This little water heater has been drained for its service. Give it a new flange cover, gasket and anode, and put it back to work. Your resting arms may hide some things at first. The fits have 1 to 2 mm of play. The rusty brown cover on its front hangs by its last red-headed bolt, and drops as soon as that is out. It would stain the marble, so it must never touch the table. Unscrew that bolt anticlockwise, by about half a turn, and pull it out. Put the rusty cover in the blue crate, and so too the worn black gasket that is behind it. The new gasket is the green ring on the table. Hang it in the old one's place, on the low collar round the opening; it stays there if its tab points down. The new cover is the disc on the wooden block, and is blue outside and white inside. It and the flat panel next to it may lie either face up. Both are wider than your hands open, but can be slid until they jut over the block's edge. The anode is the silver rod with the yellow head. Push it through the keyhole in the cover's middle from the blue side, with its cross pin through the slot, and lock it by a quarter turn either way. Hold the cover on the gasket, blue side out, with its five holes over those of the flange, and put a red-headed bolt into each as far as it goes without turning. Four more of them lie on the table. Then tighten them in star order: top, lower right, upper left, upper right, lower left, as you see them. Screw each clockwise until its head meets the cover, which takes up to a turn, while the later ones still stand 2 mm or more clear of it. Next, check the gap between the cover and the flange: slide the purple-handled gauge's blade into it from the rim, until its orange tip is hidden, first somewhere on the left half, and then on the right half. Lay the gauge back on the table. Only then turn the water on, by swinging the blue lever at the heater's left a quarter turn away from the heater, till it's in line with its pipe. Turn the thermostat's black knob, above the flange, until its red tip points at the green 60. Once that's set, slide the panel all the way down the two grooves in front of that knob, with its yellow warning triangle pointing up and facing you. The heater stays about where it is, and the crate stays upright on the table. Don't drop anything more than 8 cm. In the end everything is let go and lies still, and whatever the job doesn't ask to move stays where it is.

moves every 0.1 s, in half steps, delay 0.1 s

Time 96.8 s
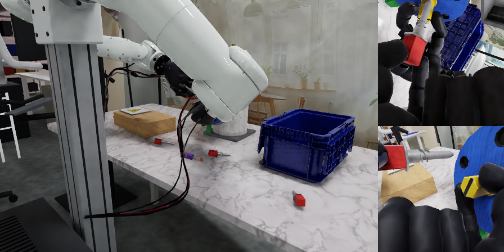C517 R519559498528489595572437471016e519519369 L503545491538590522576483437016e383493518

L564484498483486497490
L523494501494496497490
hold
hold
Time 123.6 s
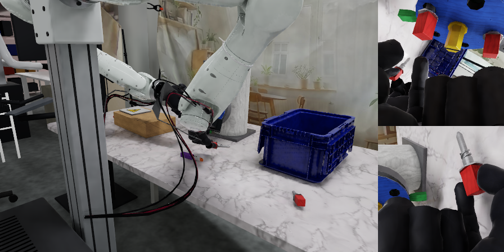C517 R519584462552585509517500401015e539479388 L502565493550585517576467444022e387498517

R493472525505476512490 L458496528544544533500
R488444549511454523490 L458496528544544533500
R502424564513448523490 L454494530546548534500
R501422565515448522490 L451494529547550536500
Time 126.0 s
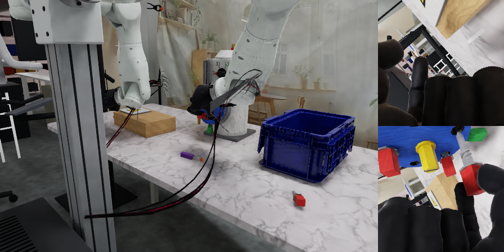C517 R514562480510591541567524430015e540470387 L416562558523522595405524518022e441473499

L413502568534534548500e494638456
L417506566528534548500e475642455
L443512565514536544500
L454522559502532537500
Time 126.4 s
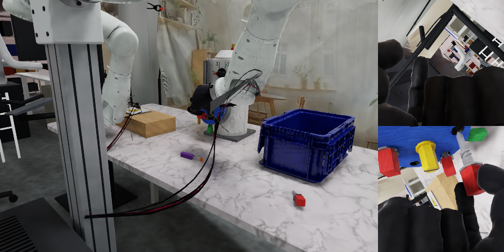C517 R514562480510591541567524430015e540470387 L400562572540512591410487541022e439496493

L470536553483526529500
L486544549469522526500e482528495
L506552544454518521500e507496496
L526556539441518519500
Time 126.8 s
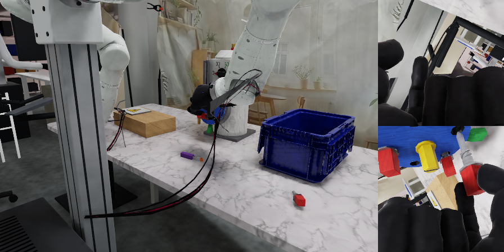C517 R514562480510591541567524430015e540470387 L396571582551535578423479560022e433505493

L531554539439514516500
L530552541437512515500e512464513
L513526529464506509500e506486503
L507498513493502504500
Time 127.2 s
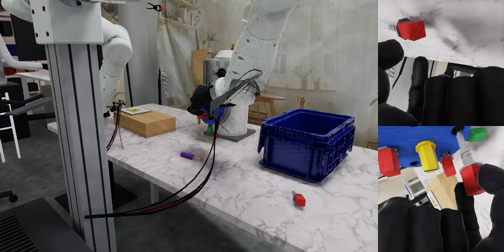C517 R514562480510591541567524430015e540470387 L401583589553569550431500572022e435500496

L501500501
hold
hold
hold
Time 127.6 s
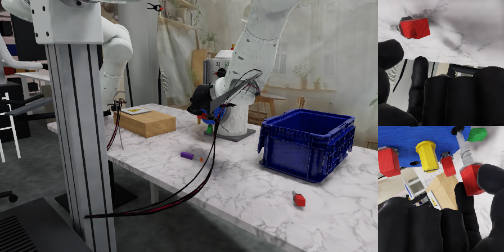C517 R514562480510591541567524430015e540470387 L402583590552570549431501572022e436499495

R504502504499500501490
R505504509
R505506509
R507506507
R508506509
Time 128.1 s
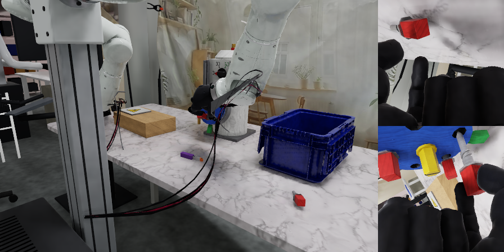C517 R515563482509591540567524430015e540470388 L402583590552570549431501572022e436499495

R508504509
R508504509
R508506509
R507506507
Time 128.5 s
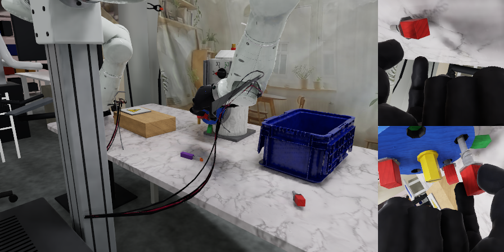C517 R516564484509591540567524430015e540471390 L402583590552570549431501572022e436499495

R507506507
R510504510
R507504507
R507504507
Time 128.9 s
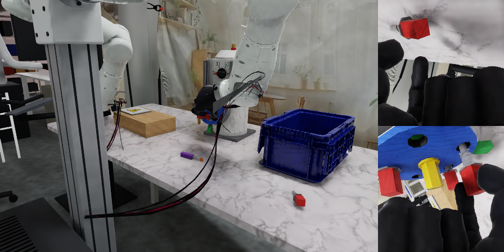C517 R518565485509591540567524430015e539473391 L402583590552570549431501572022e436499495

R508506509
R508504509
R507504507
R508506509
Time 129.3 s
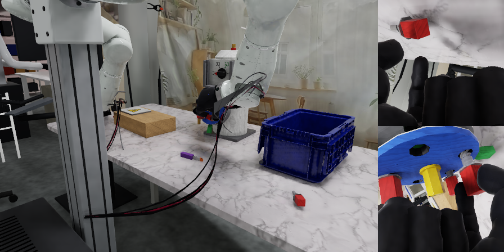C517 R519566487509591540567524430015e539474393 L402583590552570549431501572022e436499495

R505504509
R507504510
R508504512
R500500500
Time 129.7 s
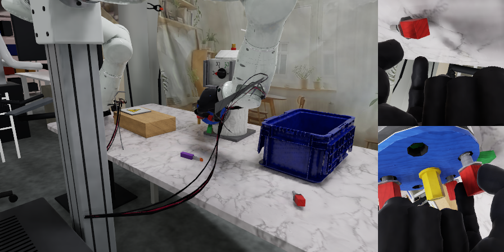C517 R520566488508591540568524431015e539475394 L402583590552570549431501572022e436499495

R500500500500500500490
hold
hold
R506502503
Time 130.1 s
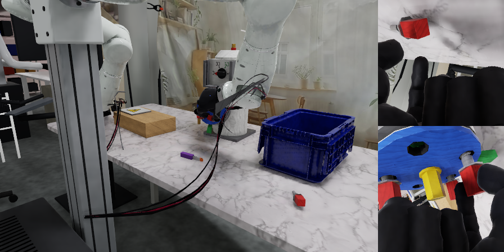C517 R520566488508591541568525431015e538475394 L402583590552570549431501572022e436499495

R508504506
R510504507
R500500500
R500500500500500500490
